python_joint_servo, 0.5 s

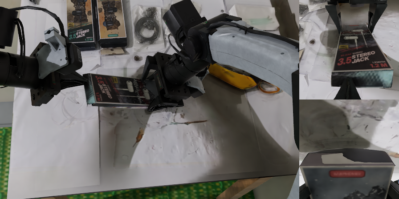R joints 28 113 75 -42 -33 110, 302 -45 55, -13 54 -83, -98 -20 2, 70. L joints -17 86 53 -26 44 48, 292 99 144, 15 -77 -61, -98 -20 1, 0. Camera 5 -2 713, 39 -6 -92, -3 -100 5
right.servo_j([0.492, 1.976, 1.310, -0.731, -0.570, 1.923])
right.gripper.move(0.070)
left.servo_j([-0.293, 1.497, 0.922, -0.449, 0.767, 0.844])
left.gripper.move(0.000)

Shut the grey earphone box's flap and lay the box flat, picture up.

right.servo_j([0.497, 1.978, 1.310, -0.723, -0.579, 1.920])
right.gripper.move(0.066)
left.servo_j([-0.309, 1.498, 0.893, -0.420, 0.739, 0.834])
